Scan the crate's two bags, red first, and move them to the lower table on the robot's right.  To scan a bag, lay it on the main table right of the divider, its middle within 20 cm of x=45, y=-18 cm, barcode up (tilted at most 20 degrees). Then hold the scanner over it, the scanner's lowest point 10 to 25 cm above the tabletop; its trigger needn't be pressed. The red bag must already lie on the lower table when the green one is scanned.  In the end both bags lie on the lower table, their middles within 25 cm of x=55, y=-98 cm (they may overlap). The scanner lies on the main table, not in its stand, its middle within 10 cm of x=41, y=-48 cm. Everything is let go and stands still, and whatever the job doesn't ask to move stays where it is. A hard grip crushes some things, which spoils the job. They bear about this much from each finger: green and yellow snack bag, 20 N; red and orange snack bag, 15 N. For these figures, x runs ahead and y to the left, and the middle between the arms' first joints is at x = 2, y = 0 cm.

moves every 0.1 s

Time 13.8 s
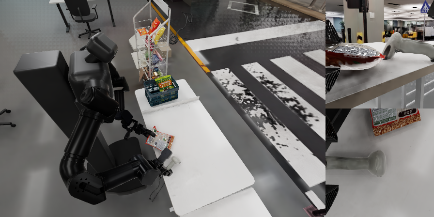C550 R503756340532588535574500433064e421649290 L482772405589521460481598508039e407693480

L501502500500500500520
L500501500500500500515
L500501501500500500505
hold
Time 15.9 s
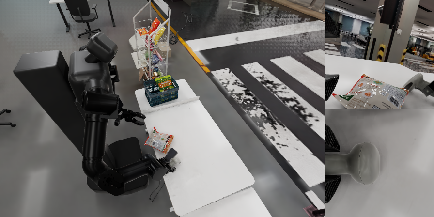C550 R513780351533588534573499432033e433668302 L463751431596512473482596477056e387684506

R499500501500500500463 L498485510493496500500
R499500501500500501471 L498489508495497500500
R499500501500500501471 L498491507496498500500
R500500501500500500471 L498493506497498500500
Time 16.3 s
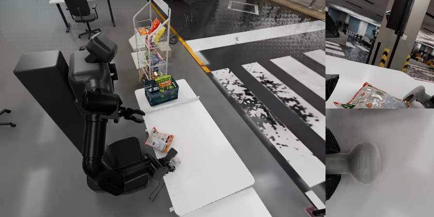C550 R513780351532588534573499432029e433669302 L462746435597510477483594470056e385682509

L498494505497498500500
L498494504497498501500
L499494505498498501500
L499494504498498500500
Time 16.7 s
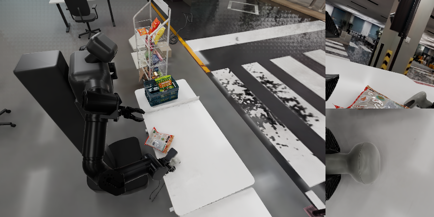C550 R513780351532588534573499432029e433669302 L462744436597510479483593466056e384681511

L499496503
hold
hold
hold
hold
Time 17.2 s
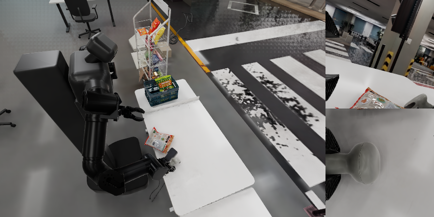C550 R513780351532588534573499432029e433669302 L462743437597509480484592465056e383680511

R499489501 L502497506496498500540
R499478502 L504495512492496500540
R501467502 L505493517491494500531
R502463502 L506492519490493501513
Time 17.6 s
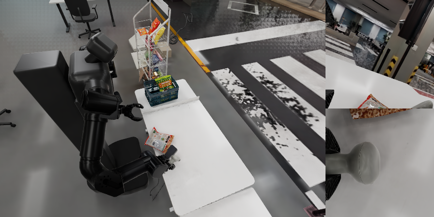C550 R512771353532589534573500431029e432665299 L463741442599508485486588454095e382679513

R501462503 L506491519489493501500
R502476501 L504493512494495500500
R500477506 L505493514492494500500
R495472510500501500490 L507490521487492500500
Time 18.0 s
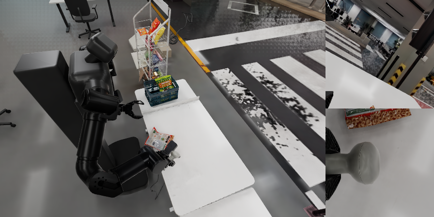C550 R511760355532589534572500431029e430661296 L465738449599508493490580441097e381677515

R499475510 L506491518491494500500
R497483515500501499490 L506491519490493500500
R491486522500503499490 L507488524486490500500
R489486533502502498490 L510486530485489500500e488493505
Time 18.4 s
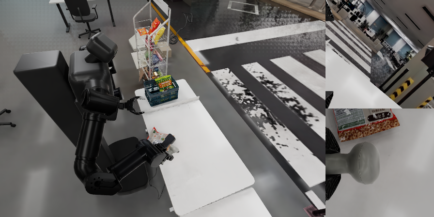C550 R509753360533588533571499429029e428661296 L467735457600508503497570429097e379675517

R489488533502502499490 L510486529484489500500e487492505
R488489533502502499490 L509487530484488500500
R490489534502502498490 L509486529484489500500
R489489534502503499490 L509486528484489500500
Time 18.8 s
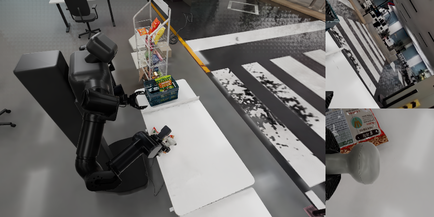C550 R503749375537587533568499426029e424669303 L472729470597512519511548413097e376671520

R488489534502503499490 L509485529484489500500
R489489534 L509485528484489500500
R488489534501502499490 L509485528484489500500e491491505
R489489534502503499490 L509485527484490500500e490492504
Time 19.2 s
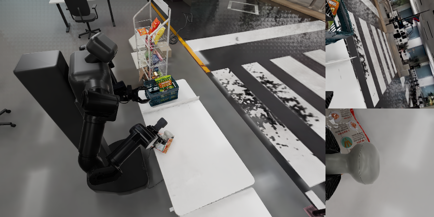C550 R498746387539586532564499423029e421678312 L475724482593519531525527407097e374667523

R489489535502502499490 L509486529484489500500
R489490533501502499490 L509487529484489500500
R488489535502502499490 L510488528484489499500
R490491528e500509516 L510491528485490499500
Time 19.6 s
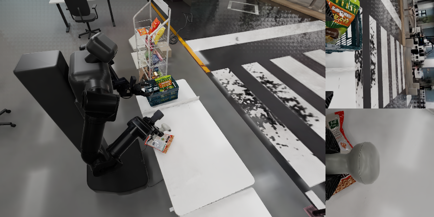C550 R493742401541585532562500421029e418685323 L478720494587529540541505409097e373663525

R493493520502501499490e504505507 L511494528485490500500
R499497508 L511497529485490500500
R499500503 L512498529486490499500
L512502530486490499500
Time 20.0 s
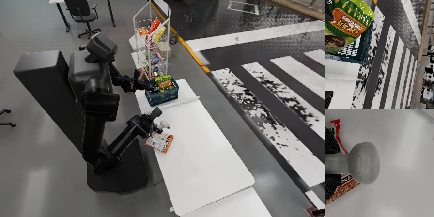C550 R492741404542585533561500421029e418685324 L482721506580540545554485417097e374661527

Re509498493 L513505530486490499500
Re511497491 L513509532487490499500e500500500
R502501498 L513510532487491499500e500501499
L511513532487490500500
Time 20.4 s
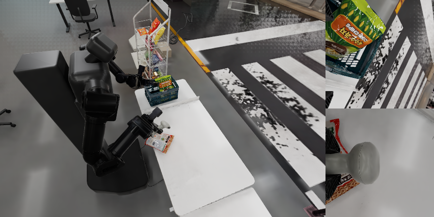C550 R492741404542585532561500421029e420685322 L487726518573550546565469431097e374661528

L511512532487490500500
Re511496491 L513511532486490500500
Re513495489 L513509530488491499500
R501501498 L509503521494495499500
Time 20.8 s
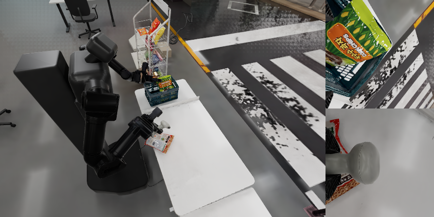C550 R492741404542585533561500421029e422684320 L490731529567559545573458446097e376660529

R500500500 L507504516495496500500
L507506516493495500500
L507504516494495499500
Re511496492 L506503512496497499500
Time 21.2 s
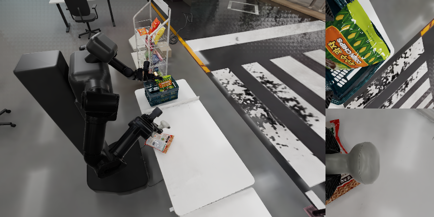C550 R492741404542585533561500421029e423683320 L493734535564563544577454456097e378660529

Re511496491 L505503509496498500500
L505502508497498500500
L505500508498498499500
L504502507497498500500
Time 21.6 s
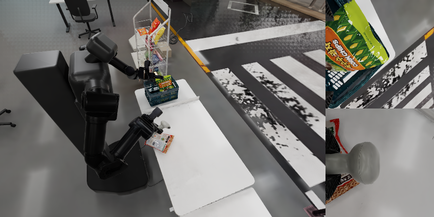C550 R492741404542585533561500421029e425682318 L494735538562566543578452460097e378660529

L504502507497498500500
L505501507498498499500
Re507497495 L503500504
Re507498496 L502499501
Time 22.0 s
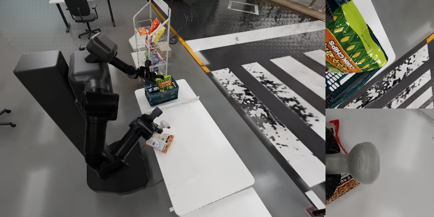C550 R492741404542585533561500421029e426682317 L494736540561567542579451464097e379660529

hold
hold
hold
hold
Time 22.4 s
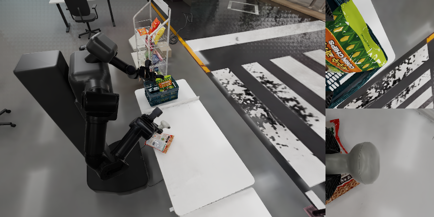C550 R492741404542585533561500421029e426682317 L495736540561567542579451464097e379660529

hold
hold
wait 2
R504502494499501500490
R507504488499502501490
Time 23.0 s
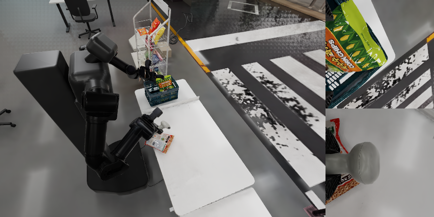C550 R492741404542585532561500421029e427682317 L495736540561567542579450463097e379660529

R514507477500504501490
R517510471500505501490
R518512466498505500490
R517511468499505501490
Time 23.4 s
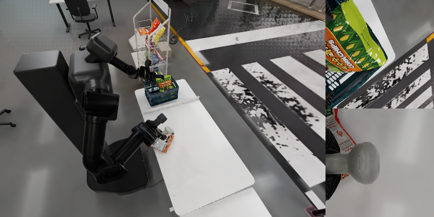C550 R500745392543585529555501417029e427677311 L495736540561567542579450463097e379660529

R517511468499505501490
R518511468499505501490
R518511468499505501490
R518511467499505501490
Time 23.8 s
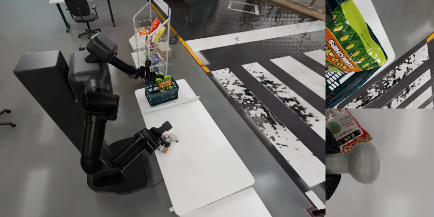C550 R506748382544586527550501414029e427674307 L495736540561567542579450463097e379660529

R518511467499505501490
R518511467499505501490
R518511468499505500490
R518511467499505500490
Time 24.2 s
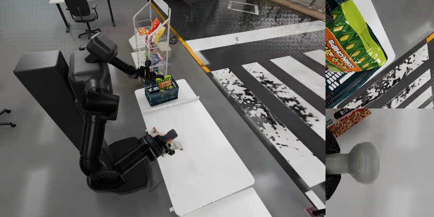C550 R514752370545586523545501410029e428671304 L495736540561567542579450463097e379660529

R517512468499505501490
R518511467499505501490
R519510468499505501490
R520509468499505501490
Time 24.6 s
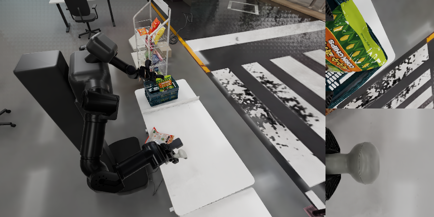C550 R521758356545587519538501407029e430669303 L495736540561567542579450463097e379660529

R520510468499505500490
R520510468499505500490
R519510468499505501490
R520509468499505501490
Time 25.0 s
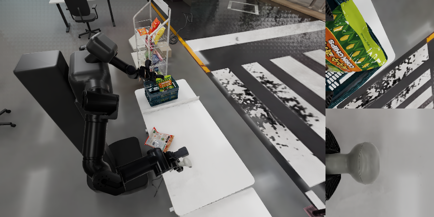C550 R528762343545588515532500405029e434669302 L495736540561567542579450463097e379660529

R520509469499504500490
R519510469499504500490
R514515475500504501490
R511519481500503501490
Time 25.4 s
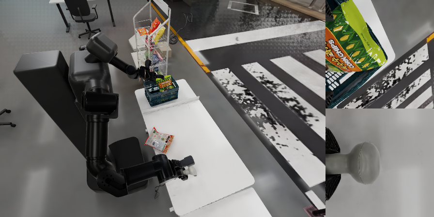C550 R535767332545588512527500404029e438669303 L495736540561567542579450463097e379660529

R506513490
R502513497
R501515500
R498518500
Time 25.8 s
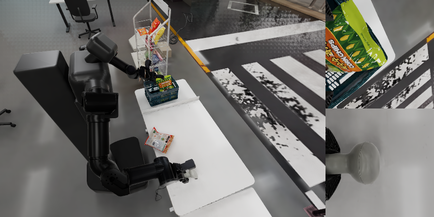C550 R537772330545588512526500403029e440671304 L495736540561567542579450463097e379660529

R499514500
R500509501
R500507501e499506506
R499508501
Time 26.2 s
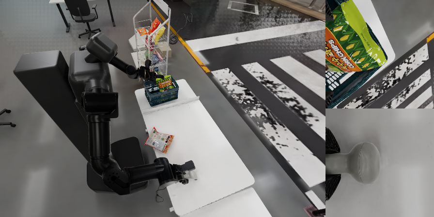C550 R536776330545589512526500403029e441673307 L495736540561567542579450463097e379660529

R499508501
R500508501
R500507502
R499505502500501500533
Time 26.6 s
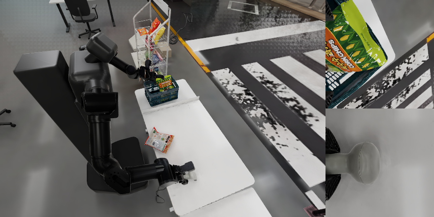C550 R536779330545589511526500403030e441674308 L495736540561567542579450463097e379660529

R500502501500501500533
R500501501500500500529
R499501501500500500513
R498502500
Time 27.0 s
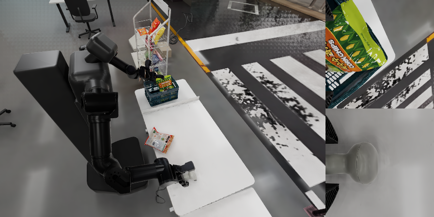C550 R537779330545588511525499403061e441674308 L495736540561567542579450463097e379660529

R498502500
R498501500
R498501501
hold
hold
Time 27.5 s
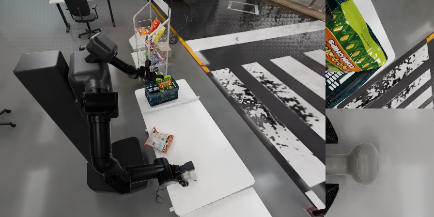C550 R537779330545588511525500403061e441674309 L495736540561567542579450463097e379660529

hold
R494490499
R489480497
R482466494
R477456494
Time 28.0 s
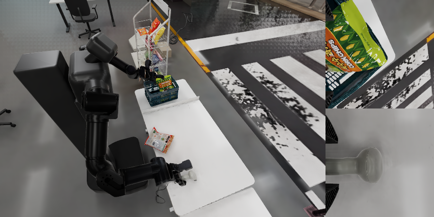C550 R530770330545589511524500403061e434670303 L495736540561567542579450463097e379660529

R474461499497496496507
R474470503494494494507
R470485512492492493505
R473493517491490490500
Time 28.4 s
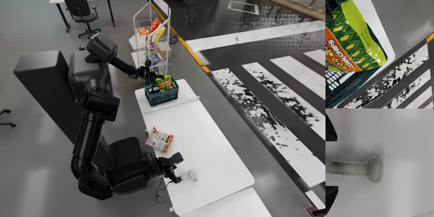C550 R521759331553584507532487406067e422663298 L495736540561567542579450463097e379660529

R469499522491489490500
R467501523491489490500
R468502524491488490500
R468503524490489490500
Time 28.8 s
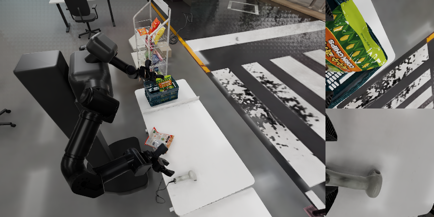C550 R511758339566575504543466416067e413659297 L495736540561567542579450463097e379660529

R468502523490489490500
R468502524491489491500
R468503523491489491500
R470502523490488490500
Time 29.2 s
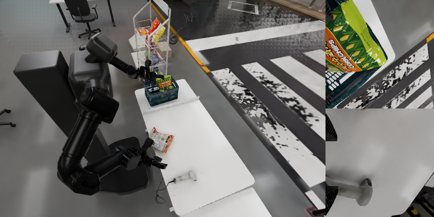C550 R500758348577563504548446430067e409658298 L495736540561567542579450463097e379660529

R469503521490488490500
R469503521490489490500
R471503521490489490500e491508509
R471503522490489490500
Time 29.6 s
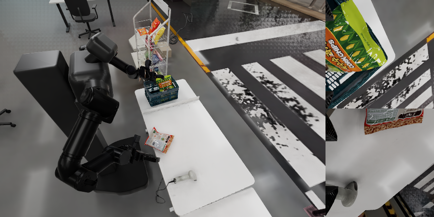C550 R489757356586551509547429448067e407660300 L495736540561567542579450463097e379660529

R473506520490490490500
R475508520490490490500
R478511518490489490500
R481514517489489490500
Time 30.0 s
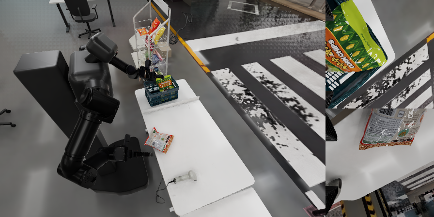C550 R480759363591539515542416465067e405665305 L495736540561567542579450463097e379660529

R485518516489489490500
R487521516489489489500
R491525514489489489500
R494526512490490490500
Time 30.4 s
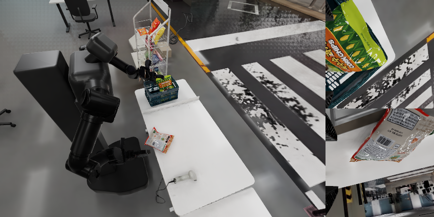C550 R475768370593526525530405487067e406674314 L495736540561567542579450463097e379660529

R498517508494494494500
R498514506495495495500
R498512507495495494500
R498514506495495495500
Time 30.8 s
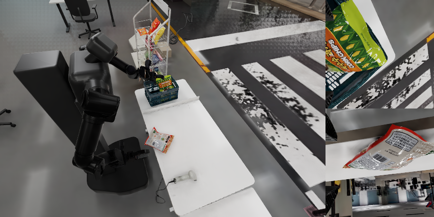C550 R474773372593521530523403496067e407680320 L495736540561567542579450463097e379660529

R499511506496496496500
R499509504496497497500
R500504503498498498500
R500504502498498498500
